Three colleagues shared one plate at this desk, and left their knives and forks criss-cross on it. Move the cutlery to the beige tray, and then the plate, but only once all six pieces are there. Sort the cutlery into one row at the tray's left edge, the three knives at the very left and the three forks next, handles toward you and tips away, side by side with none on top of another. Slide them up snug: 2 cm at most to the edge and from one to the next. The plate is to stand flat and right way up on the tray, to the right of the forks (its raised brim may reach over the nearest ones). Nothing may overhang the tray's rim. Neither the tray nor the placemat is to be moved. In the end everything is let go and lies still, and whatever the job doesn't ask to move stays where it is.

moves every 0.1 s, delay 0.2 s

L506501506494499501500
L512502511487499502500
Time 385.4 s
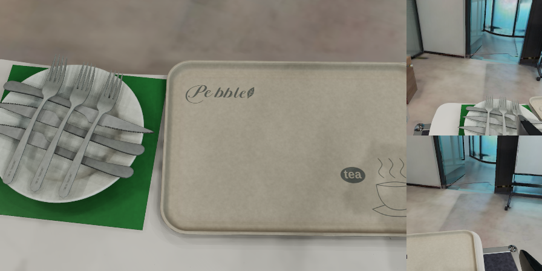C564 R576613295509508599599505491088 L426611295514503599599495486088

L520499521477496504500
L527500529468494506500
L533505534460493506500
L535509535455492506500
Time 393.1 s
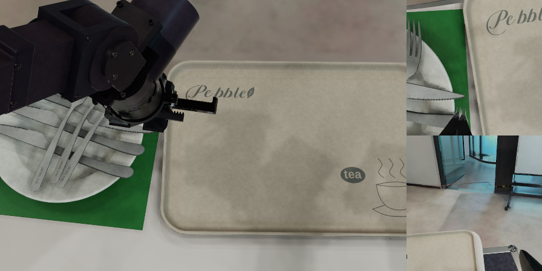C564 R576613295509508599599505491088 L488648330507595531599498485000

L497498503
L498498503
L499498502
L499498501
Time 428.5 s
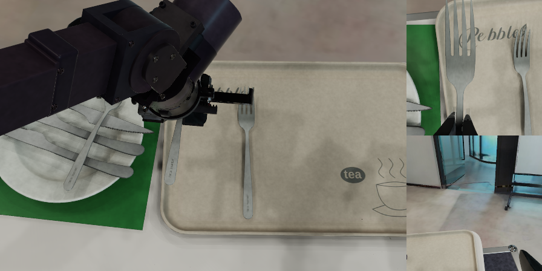C564 R576614295509508599599505491088 L501648331509593536599494491007

L548503494504492498493
L534513496503494499493
L524521497502495500493
L512526500501497500493
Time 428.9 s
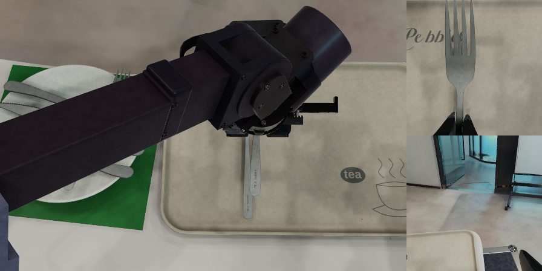C564 R576614295509508599599505491088 L522651329509591541600492498007

L503527502
L501521504
L501516503
L500507503
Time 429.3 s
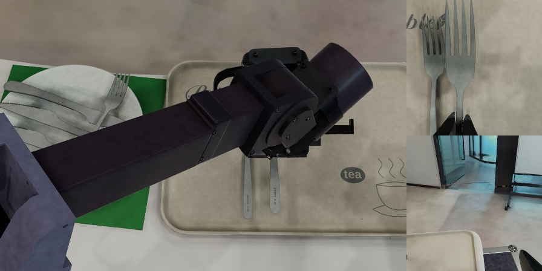C564 R576614295509508599599505491088 L524660328507591541600492500007

L500501502
L500499502
hold
hold
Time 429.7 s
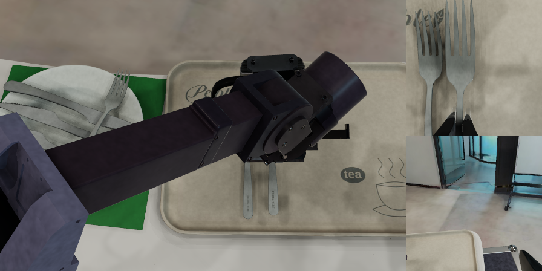C564 R576614295509508599599505491088 L524663329507591541600492500007

hold
hold
hold
hold
hold
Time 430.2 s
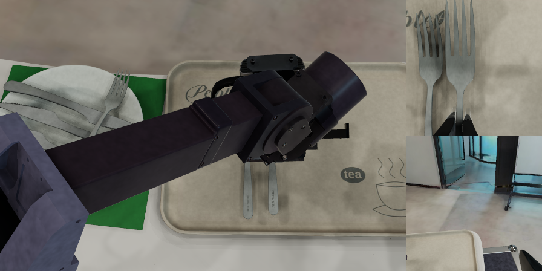C564 R576614295509508599599505491088 L524663329507590542600492500007

L500503500
L500506500
L500510500
L500514500
L500514499
L500511500
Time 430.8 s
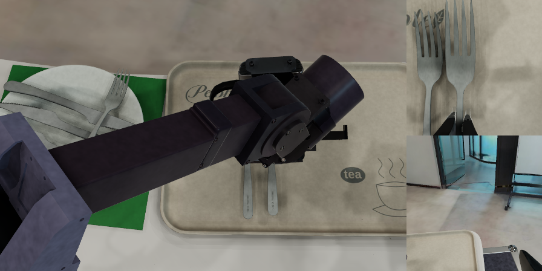C564 R576614295509508599599505491088 L524666329507590542600491501007

L501505500
L500503500
L500502500500500501514
L500502500500500501508
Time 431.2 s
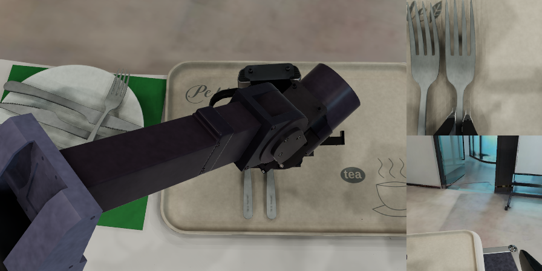C564 R576614295509508599599505491088 L524668329507590543600491501007

hold
L500502498
L500501498
hold
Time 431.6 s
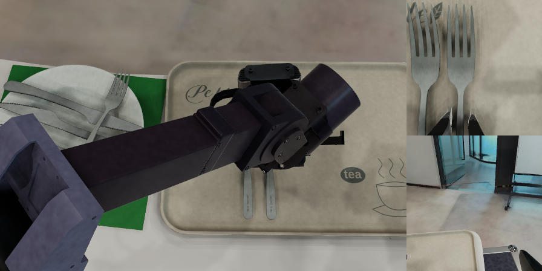C564 R576614295509508599599505491088 L524669330507590543600492501015

hold
hold
hold
hold
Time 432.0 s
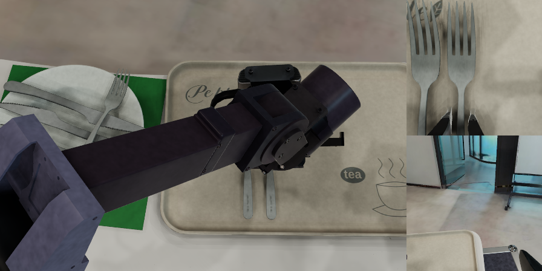C564 R576614295509508599599505491088 L524669329507590543600492501015

hold
L500490500
L500480500
L495464500
L491451501500501499500
L473457504500504500500
L457471504498507501500
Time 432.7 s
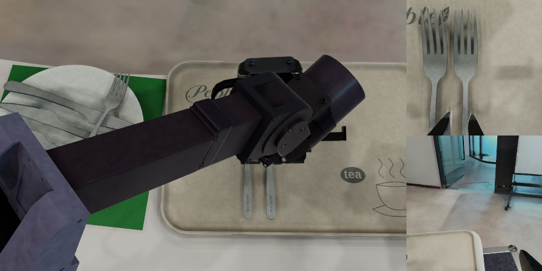C564 R576614295509508599599505491088 L523658329506590542600493501015

L440488507497510502505
L433496509498513502505
L431498509499515502505
L431498508499515501500
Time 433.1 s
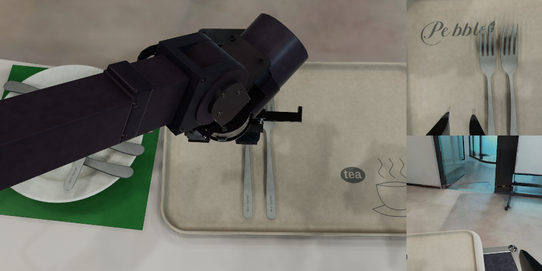C564 R576614295509508599599505491088 L501652329507592538600496491019

L438497507499514501500
L444498507499514501500
L459498505500511501500
L474499502500509500500
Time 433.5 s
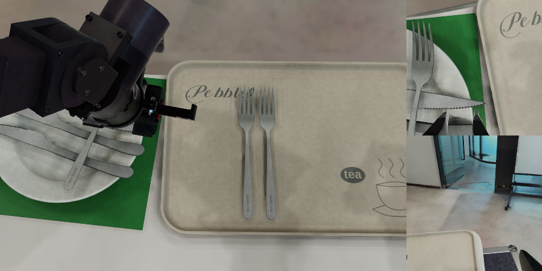C564 R576614295509508599599505491088 L473652332509594533598499478021

L491498501500506499500
L499498500500504498500
L502498500
L502498500
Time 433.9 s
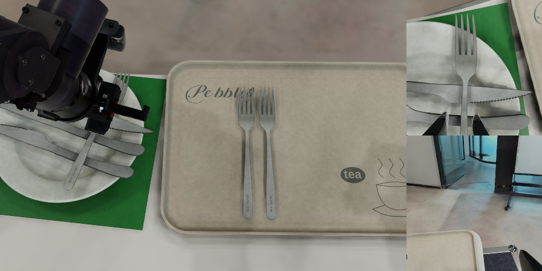C564 R576614295509508599599505491088 L466652332510594532596500471021

L502498500
L502498500
L501498500
hold
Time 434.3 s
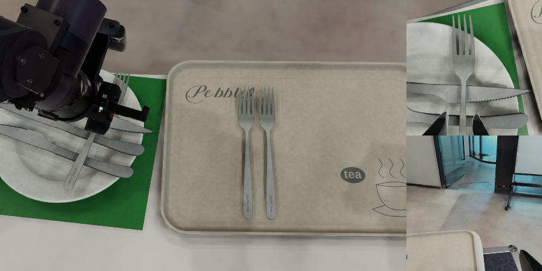C564 R576614295509508599599505491088 L467652332511594532595499470021

hold
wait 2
L500504500
L499508500
L499515500
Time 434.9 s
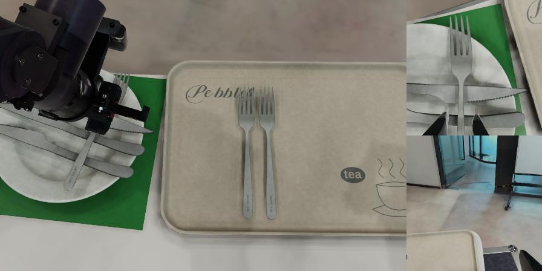C564 R576614295509508599599505491088 L467652332512594532595498469021

L499522500
L499521500
L499515501
L500509501
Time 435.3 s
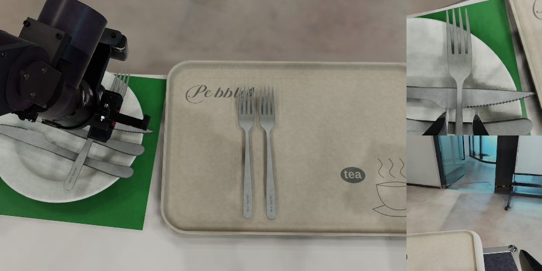C564 R576614295509508599599505491088 L467657332512594532595498469021

L499507500
L499505500
L499504500
L499504500499500501479
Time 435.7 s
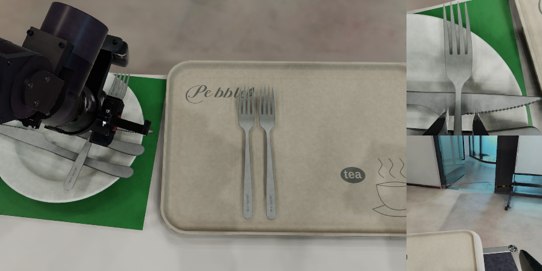C564 R576614295509508599599505491088 L467659332513594533595498469021

L499503500499500501479
L499503499499500501491
L499502499499500501494
L499502499500500501494
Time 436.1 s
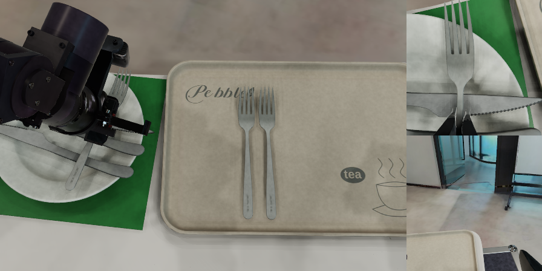C564 R576614295509508599599505491088 L467660332512594533595498469007

L499502499500500500494
L499502499
L499502499
hold
